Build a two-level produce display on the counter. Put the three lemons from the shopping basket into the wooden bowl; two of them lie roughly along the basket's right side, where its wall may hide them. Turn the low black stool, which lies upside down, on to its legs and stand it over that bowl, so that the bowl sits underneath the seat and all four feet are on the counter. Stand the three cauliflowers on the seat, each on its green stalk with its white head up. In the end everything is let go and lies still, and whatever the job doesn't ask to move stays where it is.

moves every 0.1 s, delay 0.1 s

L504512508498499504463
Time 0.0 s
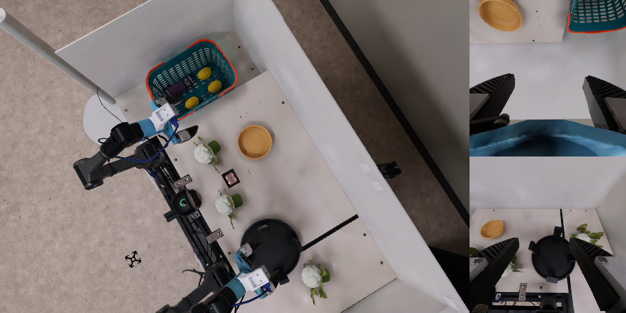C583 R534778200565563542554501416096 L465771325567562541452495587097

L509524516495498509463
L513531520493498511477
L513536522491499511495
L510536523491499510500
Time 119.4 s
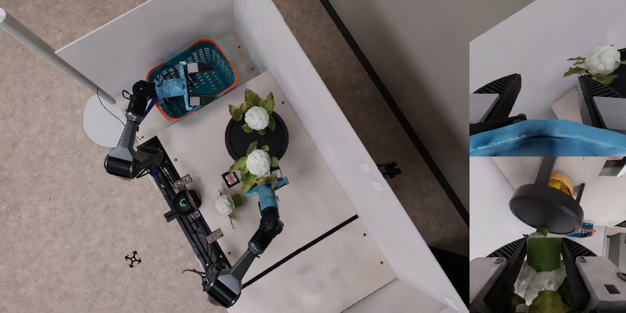C583 R530792285490556583408526472057 L486771353596521520508549413077

R478491535509507514490
R479494533508507513490
R481495531508506512490
R486493525507505510490
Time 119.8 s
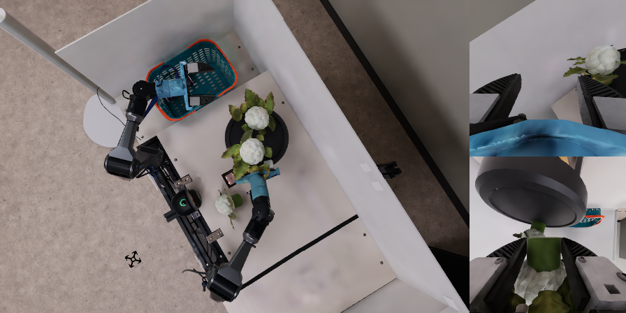C583 R522795295489550586403513480057 L486771353596521520508549413077

R490494519506504508490
R492494515505503506490
R493494512504503505490
R494494511504502504490
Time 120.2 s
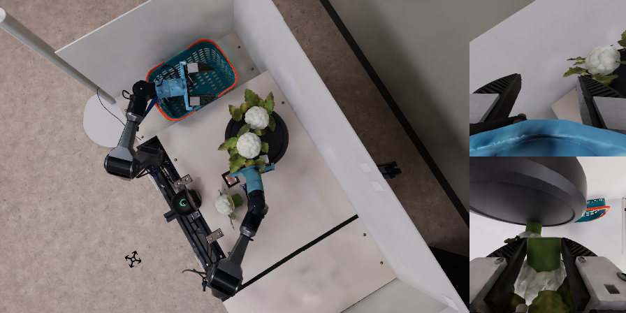C583 R519798300488547587401506484057 L486771353596521520508549413077

R495493510504502503490
R496492509504502502490
R495492509504501502490
R495491509504501502490
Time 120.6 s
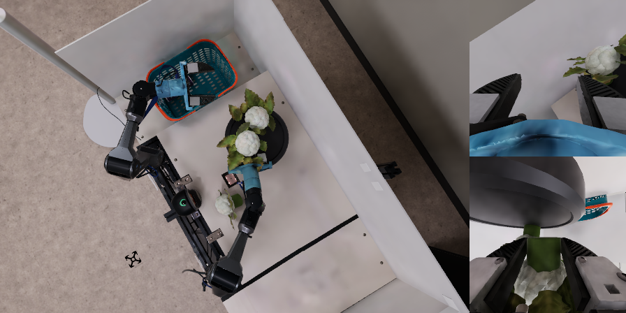C583 R518800302489546588401502487057 L486771353596521520508549413077

R496491508504501501490
R497489506504500500490
R499487504504500500490
R500486503504500500490
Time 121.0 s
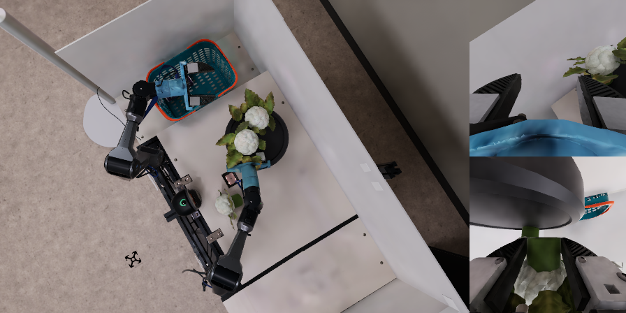C583 R517801303489546588401500488057 L486771353596521520508549413077

R500487503504500499490
R500486503503500499490
R500487503503500499490
R499489502
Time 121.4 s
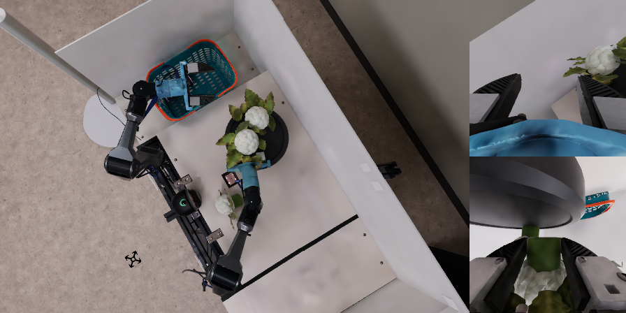C583 R517800303489545589401500488057 L486771353596521520508549413077

R499492501
R499494501
R500495501
R500496500
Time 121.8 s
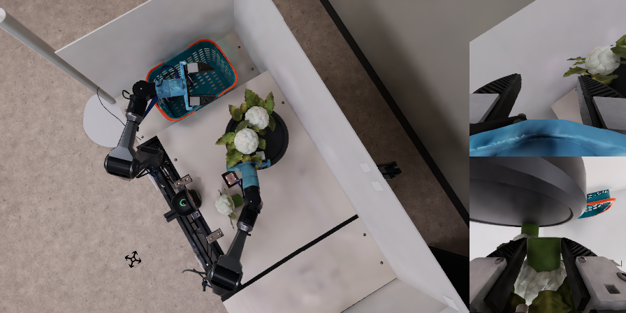C583 R517799304489544589401501488057 L486771353596521520508549413077

R500497500
hold
hold
hold
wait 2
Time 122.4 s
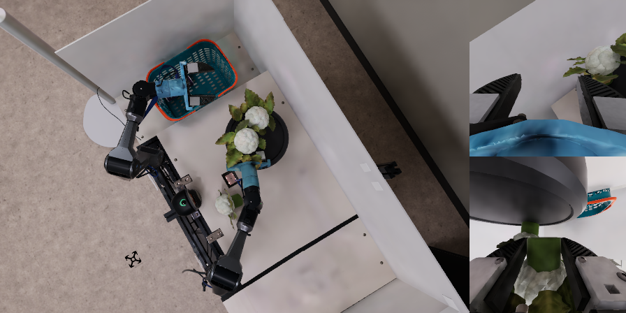C583 R517798304489543590401501488057 L486771353596521520508549413077

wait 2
R495510502500500501490
R492517504500500502490
R492519503
R495524502498501502490
R498527501497501502490
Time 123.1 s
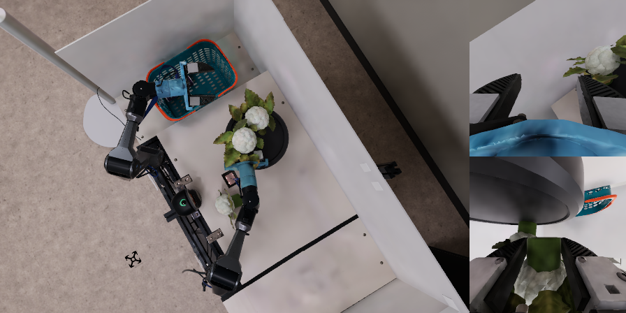C583 R514799305489541591401500488057 L486771353596521520508549413077

R500527500497501502490
R500526500497500502490
R500524500497500501490
R500523500497500501490
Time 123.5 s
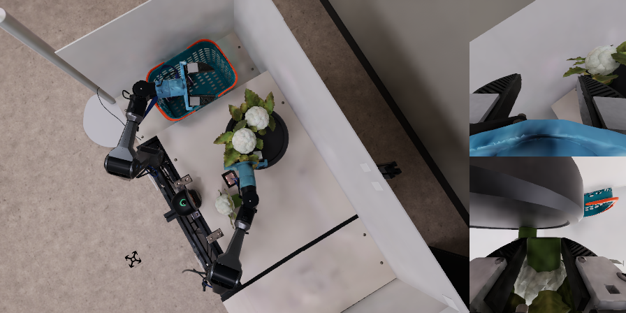C583 R515804305491541591401500490057 L486771353596521520508549413077

R499521499497500501490
R499520499497499501490
R499521499497499501490
R499521499497499501490
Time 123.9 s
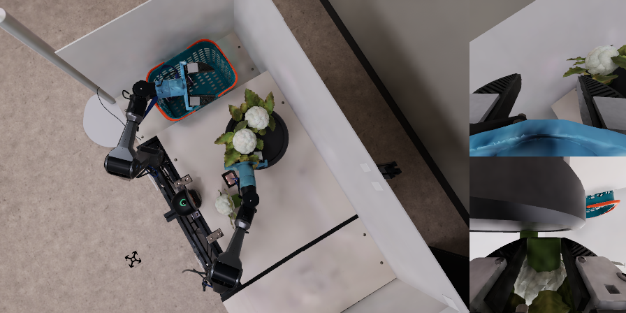C583 R515806305491541591400500490057 L486771353596521520508549413077

R499519498497499501490
R499516498497500502490
R498514499497500502529
R498513499497499502529
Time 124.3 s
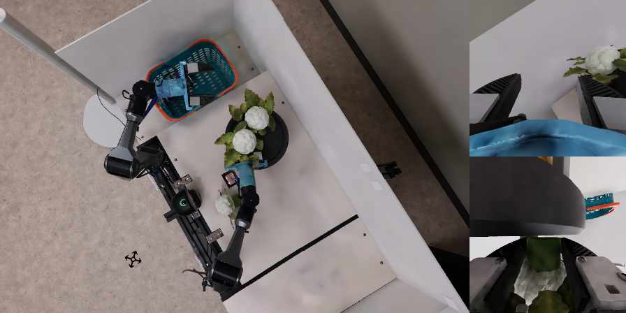C583 R515808305491542590400500490061 L486771353596521520508549413077

R499513499497499502524
R499513499497499501506
R498512499
R497509499
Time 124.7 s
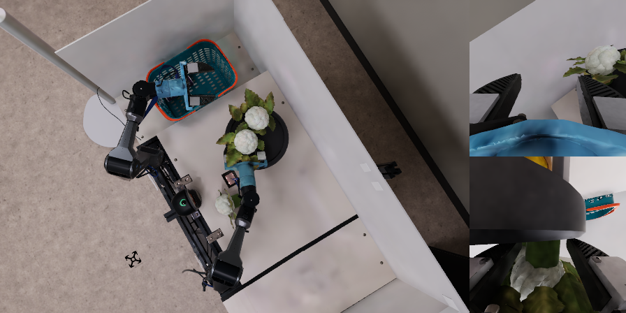C583 R515809305491543590400500490085 L486771353596521520508549413077

R498507499
R498506499
R498506499
R498505499
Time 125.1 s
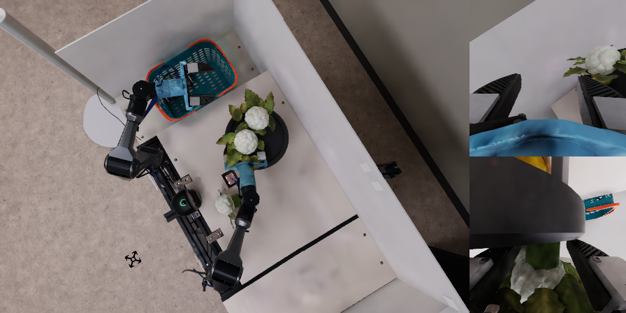C583 R515809305491543590400498491085 L486771353596521520508549413077

R498505499
R498504499
R499504499
R500504499
R500504499
R500504499
R500503499
R500503499
R500503499
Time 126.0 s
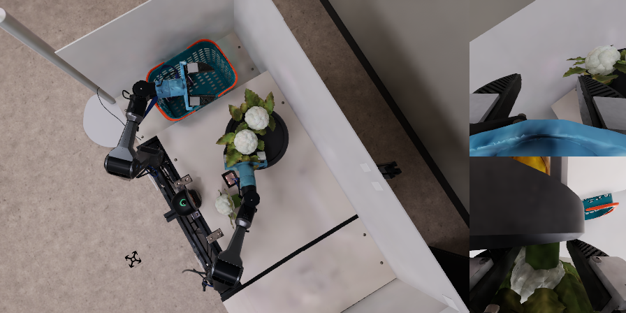C583 R515809305490543590400498490085 L486771353596521520508549413077

R500503500
R500503500
R500503499
R500502499
R500502500
R500502500
R500502500
R500502500
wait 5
R502497491
R503493482
R503490474
R505486470
R508482467501501499500
R509478464502500498500
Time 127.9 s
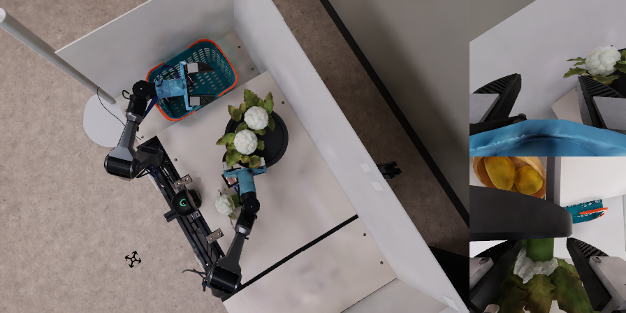C583 R514810295488546588401499487085 L486771353596521520508549413077

R507476462502496494495
R506473461502492491495
R502475465501489489500
R499477470501487488500
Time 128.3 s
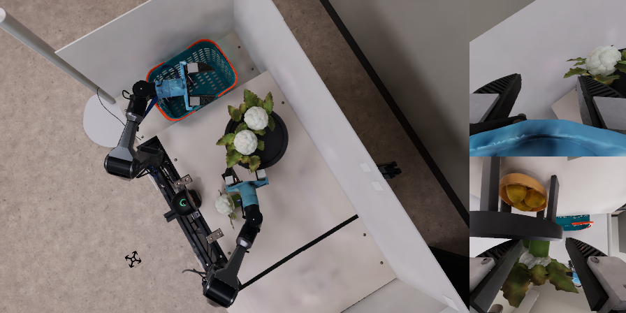C583 R515810282483552584404510475081 L486771353596521520508549413077

R498481474501487487500
R498485476500486487500
R498487479500486487500
R499489480499486487500
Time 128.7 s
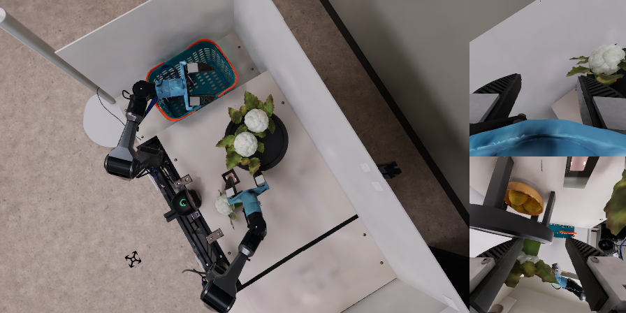C583 R513813273476560577413522456081 L486771353596521520508549413077

R500486483500486487500
R502483486501486486500
R504481489502485486500
R505481490503485486500
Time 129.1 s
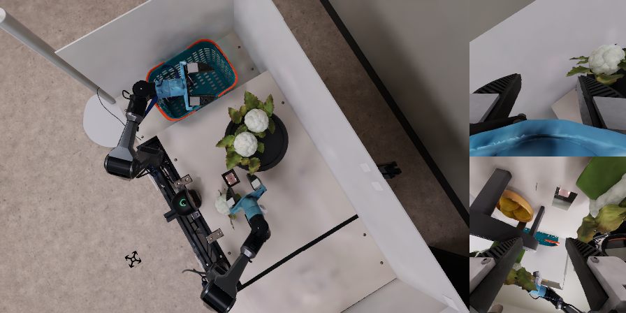C583 R511817265470569566429530436081 L486771353596521520508549413077

R506483491502486486500
R507485491501486486500
R508486491501486486500
R508487491501485487500
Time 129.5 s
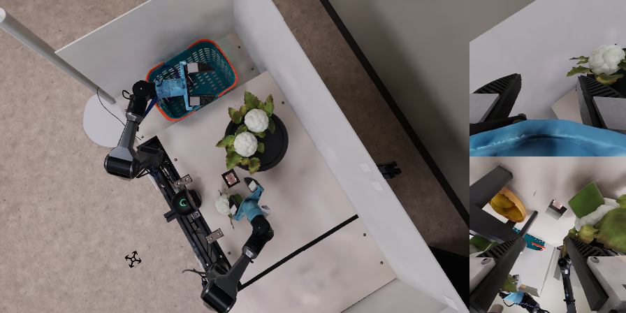C583 R510819260467576556449535421081 L486771353596521520508549413077

R508489491500485487500
R508490491500485487500
R507492492500486487500
R506494492500485487500
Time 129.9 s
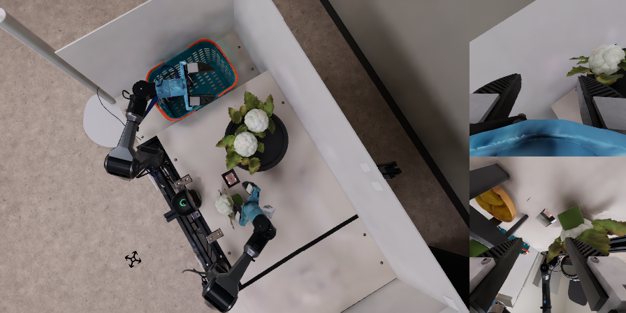C583 R511823253467584543472535411081 L486771353596521520508549413077

R506496493500485487500
R504497494500485487500
R503498496500485488500
R503499498500487489500
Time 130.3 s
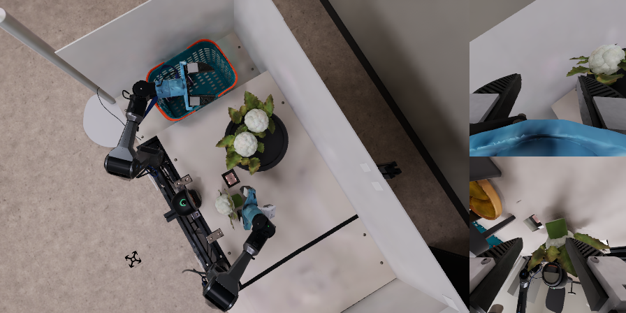C583 R511828247471591531497532405081 L486771353596521520508549413077

R502498500501491492500
R501496503502494494500
R501495507503497496500
R502494510504499497500
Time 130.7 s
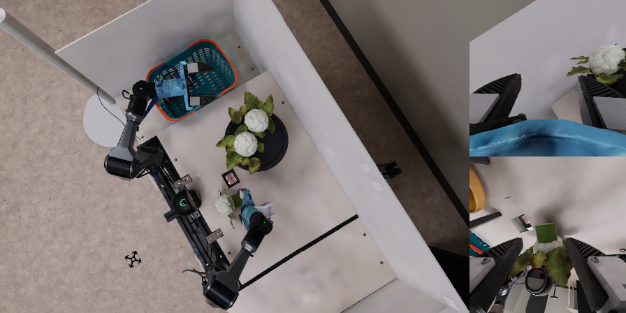C583 R510833243473594522513526404081 L486771353596521520508549413077

R502493511505500497500
R502492511505500497500
R503492512505500496500
R503491513505501497500
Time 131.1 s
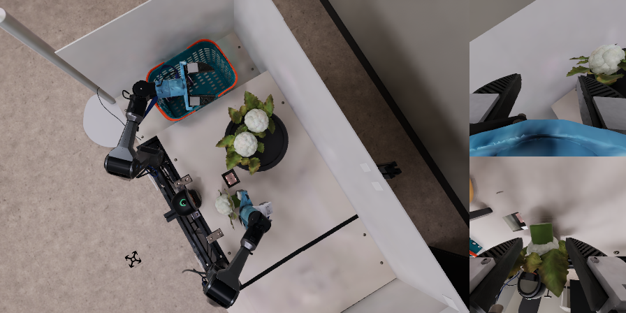C583 R509836242473594518519524405081 L486771353596521520508549413077

R504489514506502497500
R504487514507504498500
R505485515507504498500
R504484515507505499500
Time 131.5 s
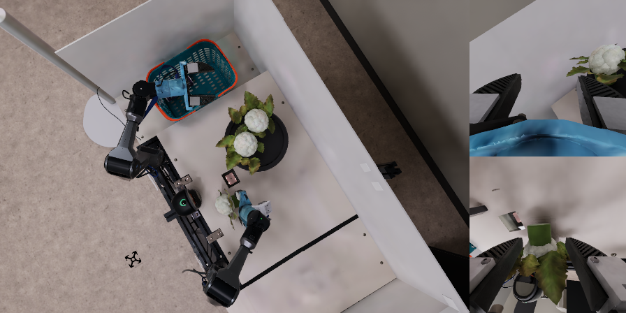C583 R509837241473595517521523405081 L486771353596521520508549413077

R505484516507505498500
R505484516507505498500
R505485514506504498500
R503487511505504499500
R500491507504502500500
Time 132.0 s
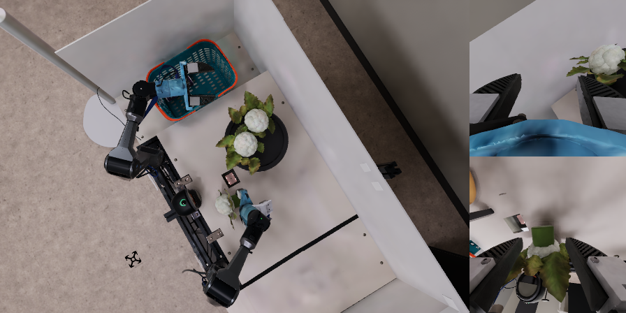C583 R510835244476595521519526405081 L486771353596521520508549413077

R499495503
R499497501
R500499500
hold
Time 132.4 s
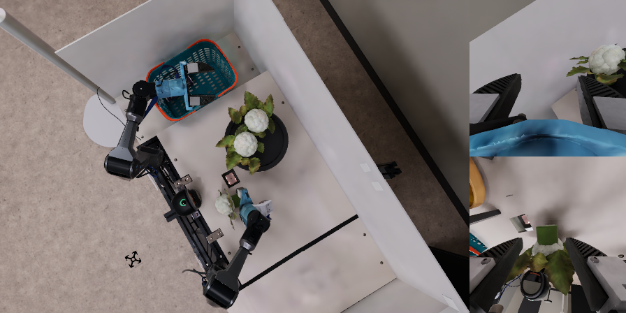C583 R510834245476594523518528406081 L486771353596521520508549413077

hold
R499506500499496499500
R497513500498492499500
R494522502497492499500
R492529502496493500500
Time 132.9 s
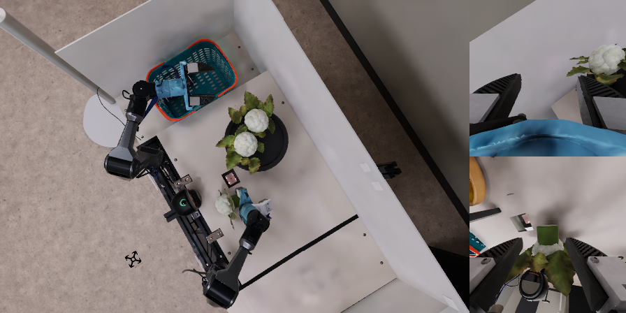C583 R509835246475594522523528407081 L486771353596521520508549413077

R491531501496495500500
R492529499496497501500
R493524499497498501500
R494521499
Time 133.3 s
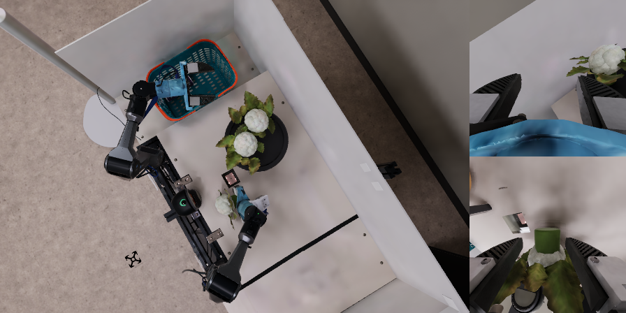C583 R507842247475595520526526407081 L486771353596521520508549413077

R494518499
R495514498
R495514497
R494514497
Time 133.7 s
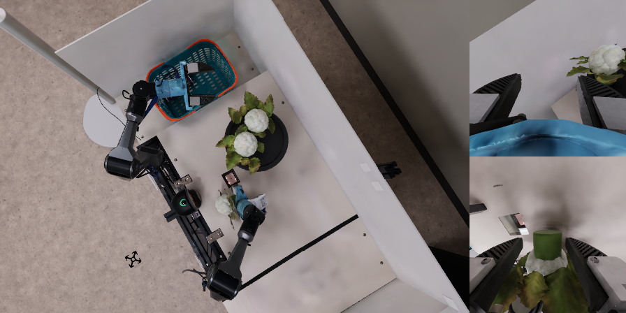C583 R506845248475595520527526407081 L486771353596521520508549413077

R494516497
R494515496
R496512496497499501460
R497510496497499501460
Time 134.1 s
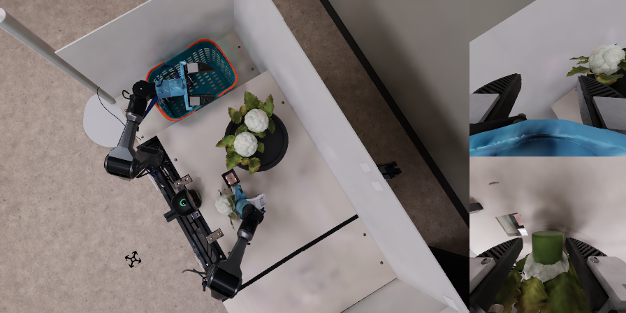C583 R505847248475595520527526407067 L486771353596521520508549413077

R497508496498500501460
R497508496498500501460
R497508496498500501460
R497508496498500501460
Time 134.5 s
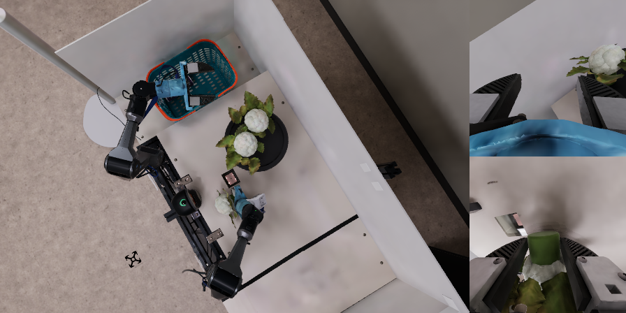C583 R505848248475595520527526407058 L486771353596521520508549413077

R497507496
R497507496
R498506496
R498506496
R497506496
R497506496
R498506496
R498506496
R497506496
R497506496
R498506496
R498506496
R497506496
R497492497
R498478498
R501460502502506503490
R507443506506511504490
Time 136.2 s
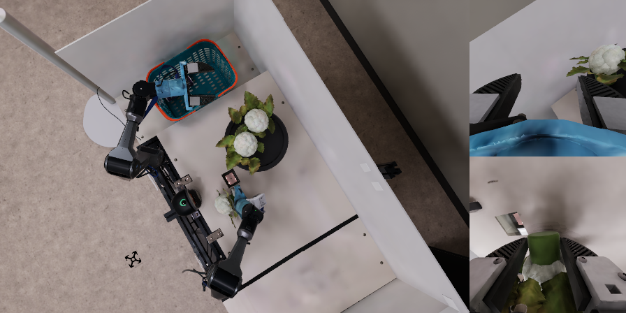C583 R504844248474594519525526407058 L486771353596521520508549413077

R513439509510516505490
R515441511512519506490
R516444510513520507490
R516445510513520508490
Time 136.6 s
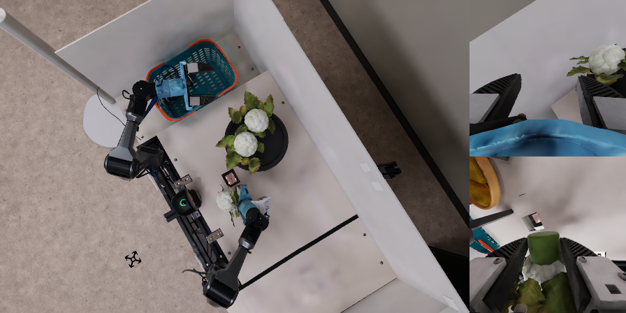C583 R509827253474590535505538408058 L486771353596521520508549413077

R518445509514520508490
R518445509514520508490
R520445509515520507490
R522446509515519507490
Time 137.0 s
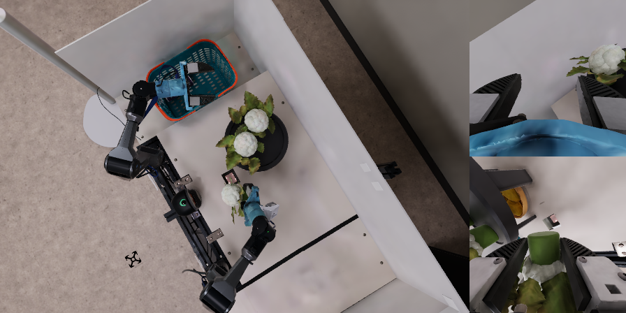C583 R516812256477581554480550416058 L486771353596521520508549413077

R526449513515519508490
R529451517515519509490
R530458522514518509490
R531464525513517509490
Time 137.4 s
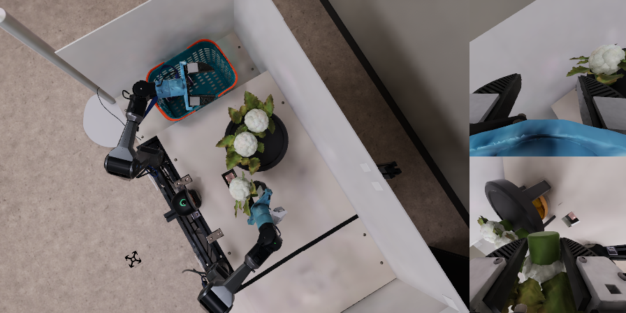C583 R524798261482570569459559430058 L486771353596521520508549413077

R528473522510514507490
R529477523510513508490
R531477525511513509490
R529479523510512508490
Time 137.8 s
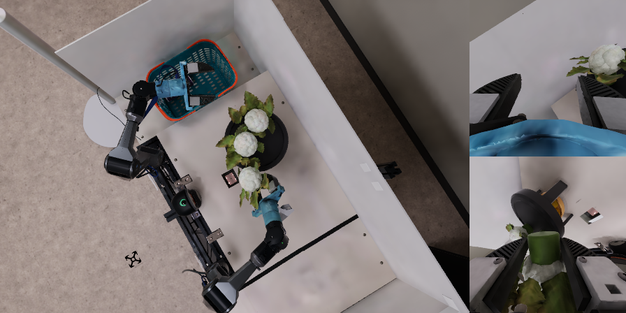C583 R533793270486561578444560443058 L486771353596521520508549413077

R530480524510513509490
R531480527511513511490
R526482522509511510490
R526484523510511512490
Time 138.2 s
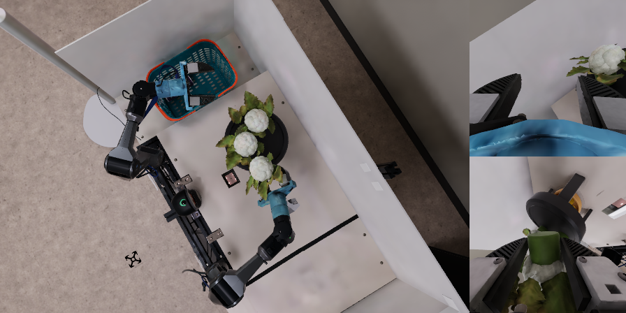C583 R542790278490553584431557456058 L486771353596521520508549413077

R526486526510511515490
R522489530510510519490
R517492531510509521490
R507495530509506523490
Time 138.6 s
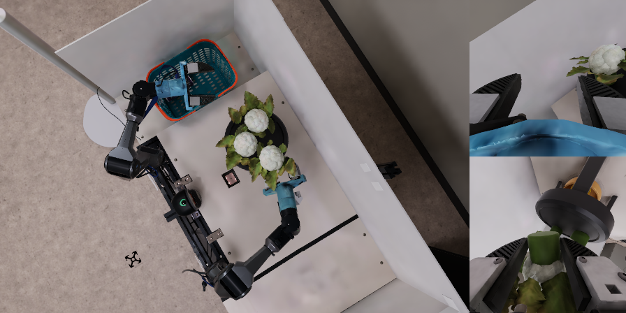C583 R549791287491544589416545469058 L486771353596521520508549413077

R500497529508504523490
R497494520506502516490
R494495516506500514490
R493495514505500513490
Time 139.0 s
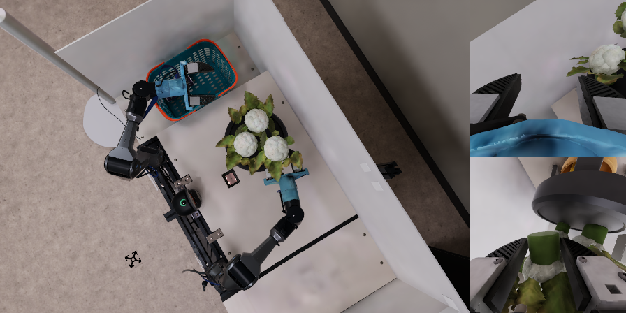C583 R549794294486537592407527475058 L486771353596521520508549413077

R492495514505499513490
R494494511504499509490
R494494509504499507490
R494493507504499506490
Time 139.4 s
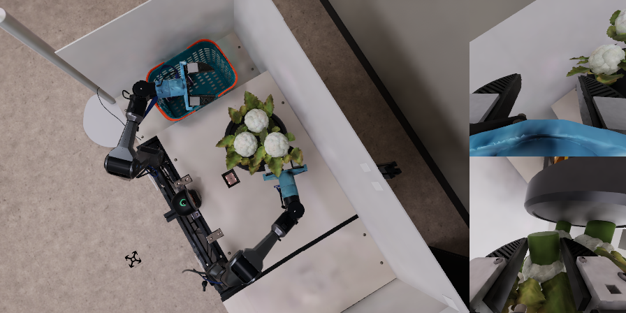C583 R549797298483534593404517477058 L486771353596521520508549413077

R494493506504498505490
R494495505503498505490
R493497504502498506490
R492497505503498506490
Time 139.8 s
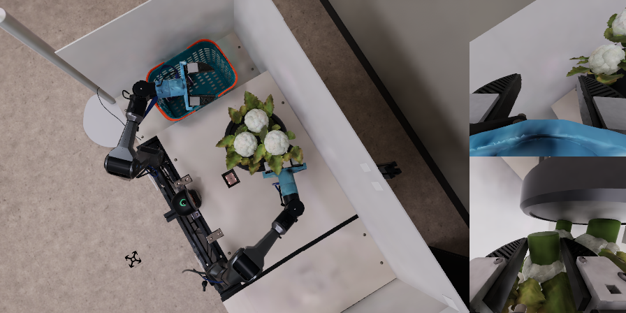C583 R548798300482531593403512477058 L486771353596521520508549413077

R492495503503498504490
R493494502502498503490
R494492500502497501490
R495491500502498501490
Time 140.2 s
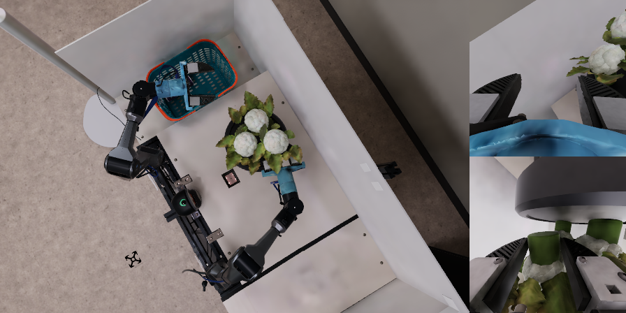C583 R547799301481530593403509478058 L486771353596521520508549413077

R496490499502498500490
R496490499502498500490
R496491499502498500490
R497491500
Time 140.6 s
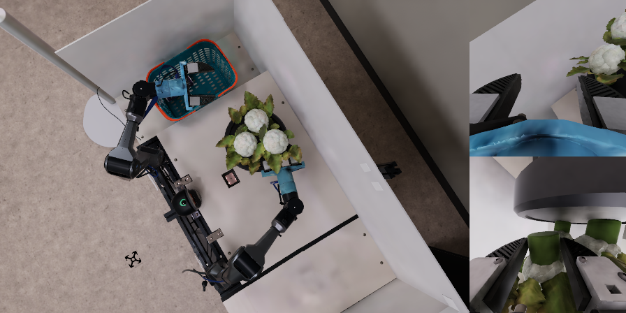C583 R547799301480530593403508476058 L486771353596521520508549413077

R499492500
R500494500
R500496499
R500498499
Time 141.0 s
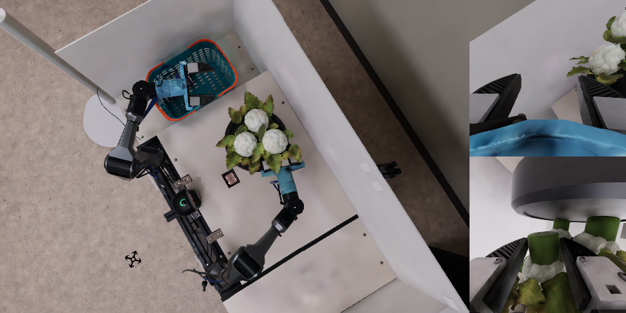C583 R546798301479529593403509476058 L486771353596521520508549413077

R499498500
R499498500
hold
hold
hold
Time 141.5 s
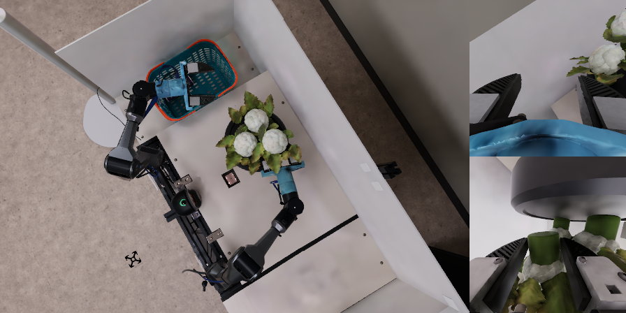C583 R546797301479529593403509476058 L486771353596521520508549413077

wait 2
R499505501500500504490
R498508503500499508490
R497516503500499509490
R497525503500499508490
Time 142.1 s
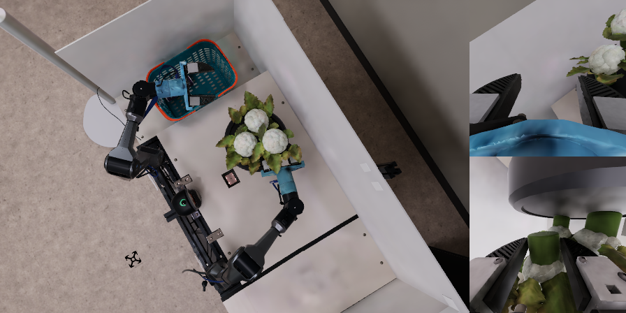C583 R546797302478526594403505476058 L486771353596521520508549413077

R499527503499499506490
R500526502499499504490
R500523502
R499521501
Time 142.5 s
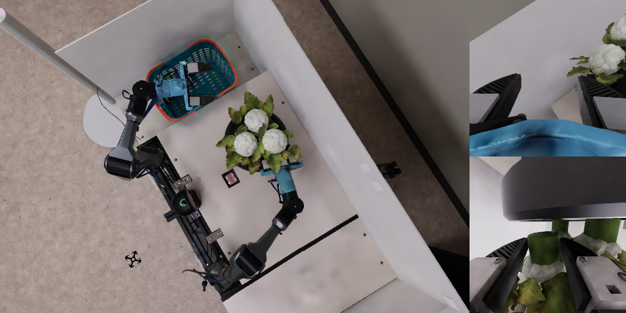C583 R546802302476525594403500476058 L486771353596521520508549413077

R499520501
R499519500
R499519500498500501490
R499519500
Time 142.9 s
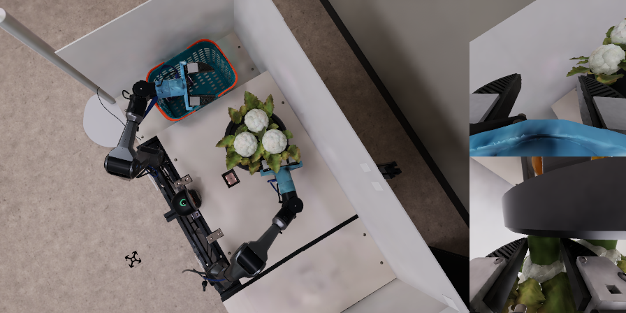C583 R546805302476525594403499476058 L486771353596521520508549413077

R499517500
R500515500
R500513500
R501512500498500500529
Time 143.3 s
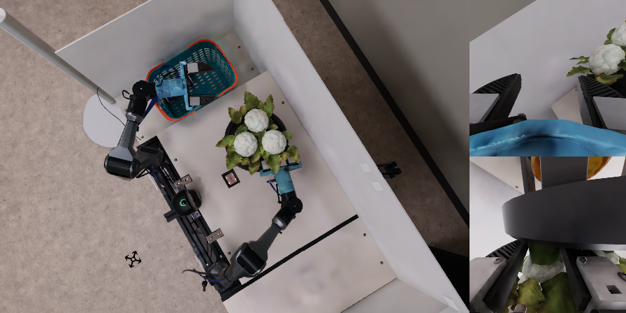C583 R545807302477525594403499476058 L486771353596521520508549413077

R501512500498500500529
R501512500498500500523
R501511500498500500505
R500509500
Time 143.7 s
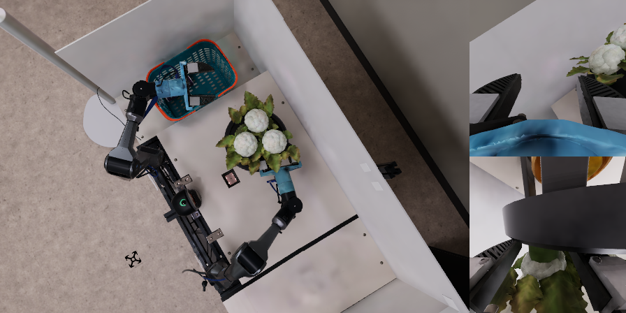C583 R545808302476525594403499476085 L486771353596521520508549413077

R500505500
R501503500
R501503500
R501503500
R500503500
R500502500
R500503500
R501502500
R500502500
R500502500
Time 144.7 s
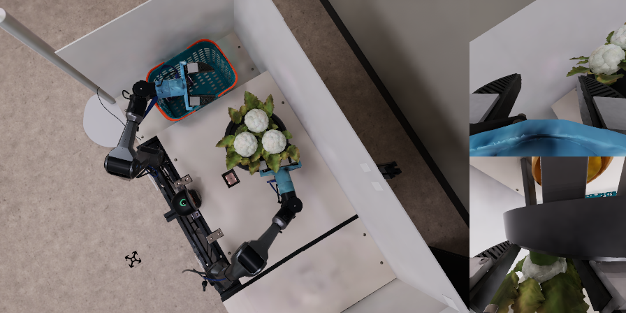C583 R545809302476525594403500476085 L486771353596521520508549413077

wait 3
R502495493
R505490485
R505485478
R507480472
R507476467
